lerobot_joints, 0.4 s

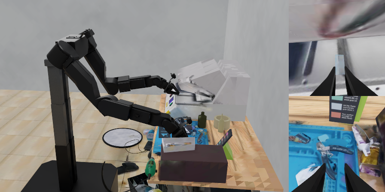R joints -46 10 5 -32 -9 8 34, 688 -279 51, 70 3 -71, 4 -100 0, 33. L joints 28 -9 2 71 9 -7 -38, 625 274 132, 87 -3 -49, -3 -100 1, 15. Camera 625 -1760 846, -11 93 -34, 99 11 0
{"right_j1.pos": -46.2, "right_j2.pos": 10.3, "right_j3.pos": 5.4, "right_j4.pos": -31.8, "right_j5.pos": -9.4, "right_j6.pos": 7.9, "right_j7.pos": 33.7, "right_grip.pos": 33, "left_j1.pos": 27.8, "left_j2.pos": -9.0, "left_j3.pos": 1.6, "left_j4.pos": 70.6, "left_j5.pos": 8.8, "left_j6.pos": -7.1, "left_j7.pos": -38.4, "left_grip.pos": 15}

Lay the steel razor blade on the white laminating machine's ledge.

{"right_j1.pos": -46.6, "right_j2.pos": 9.6, "right_j3.pos": 5.5, "right_j4.pos": -30.7, "right_j5.pos": -9.2, "right_j6.pos": 7.9, "right_j7.pos": 33.8, "right_grip.pos": 34, "left_j1.pos": 28.0, "left_j2.pos": -9.8, "left_j3.pos": 1.5, "left_j4.pos": 69.3, "left_j5.pos": 8.8, "left_j6.pos": -7.9, "left_j7.pos": -37.9, "left_grip.pos": 0}
